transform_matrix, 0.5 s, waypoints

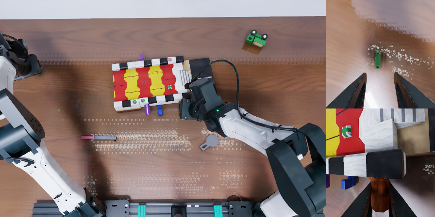R 346 -21 35, 41 43 -81, 10 -90 -43, 20. L 492 531 65, 47 18 -87, 34 -94 -1, 41. Camera 54 30 794, 35 2 -93, 0 -100 -2
right matrix: 0.908 0.099 0.408 0.346 -0.094 -0.899 0.427 -0.021 0.409 -0.426 -0.807 0.035; gripper: 0.020
left matrix: 0.815 0.344 0.466 0.492 0.295 -0.939 0.177 0.531 0.498 -0.007 -0.867 0.065; gripper: 0.041

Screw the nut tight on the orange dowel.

right matrix: 0.935 0.075 0.346 0.335 -0.213 -0.663 0.717 -0.022 0.283 -0.745 -0.604 0.041; gripper: 0.019
left matrix: 0.815 0.344 0.466 0.492 0.294 -0.939 0.177 0.531 0.499 -0.007 -0.867 0.066; gripper: 0.042
